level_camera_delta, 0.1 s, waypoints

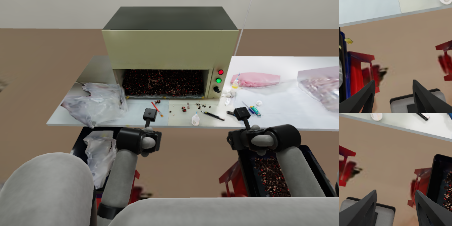R 254 549 386, -13 82 57, 98 1 21, 48. L -75 555 390, 11 80 59, 98 1 -20, 47. Base. Camera 717, 0 72 69, 100 1 0

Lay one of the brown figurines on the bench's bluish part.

R499501499499500501502 L499499499500500501499 B509503499
